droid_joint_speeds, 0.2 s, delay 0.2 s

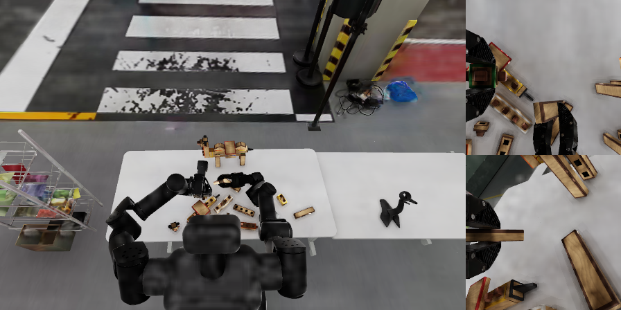R joints -35 0 -3 -43 -122 40 -57, 547 -14 126, 26 74 -61, -85 -11 -51, 15. L joints -50 31 -58 -99 128 44 86, 436 72 210, 26 -3 -97, -13 -99 0, 31. Camera -94 -38 1429, 53 -4 -85, -4 -100 2

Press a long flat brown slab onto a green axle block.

[0.18, 0.00, 0.48, -0.42, -1.10, -1.26, -0.25, 0.99, -0.34, 0.16, -0.47, -0.06, 0.12, -0.30, -0.22, 0.83]
